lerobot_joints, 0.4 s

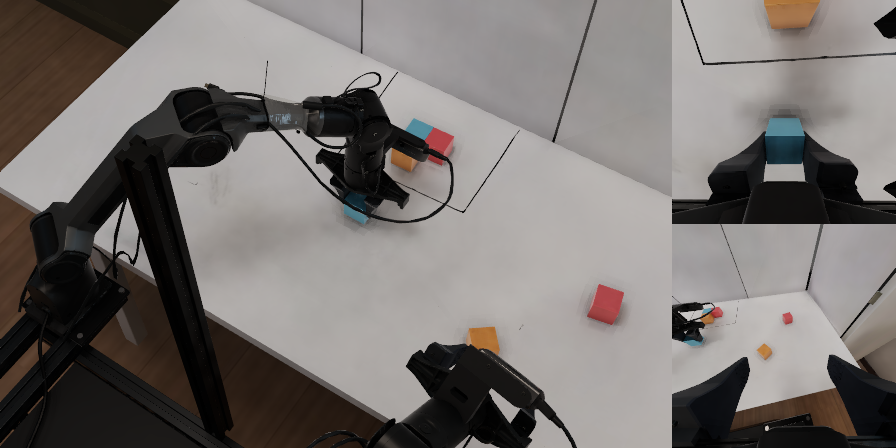R joints -11 0 -27 2 62 0, 110 -322 247, 83 -16 -53, -19 -98 0, 100. L joints -37 136 -109 3 68 -37, 373 21 36, -1 1 -100, -3 -100 -1, 40. Camera -371 -396 1270, 47 29 -84, 53 -85 0
{"right_j1.pos": -11.3, "right_j2.pos": -0.3, "right_j3.pos": -26.8, "right_j4.pos": 1.5, "right_j5.pos": 61.9, "right_j6.pos": -0.2, "right_grip.pos": 100, "left_j1.pos": -37.5, "left_j2.pos": 135.6, "left_j3.pos": -109.2, "left_j4.pos": 2.5, "left_j5.pos": 68.3, "left_j6.pos": -37.3, "left_grip.pos": 40}

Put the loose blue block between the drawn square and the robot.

{"right_j1.pos": -11.3, "right_j2.pos": -0.3, "right_j3.pos": -26.8, "right_j4.pos": 1.5, "right_j5.pos": 61.9, "right_j6.pos": -0.2, "right_grip.pos": 100, "left_j1.pos": -39.1, "left_j2.pos": 138.6, "left_j3.pos": -113.4, "left_j4.pos": 2.5, "left_j5.pos": 69.6, "left_j6.pos": -39.1, "left_grip.pos": 0}
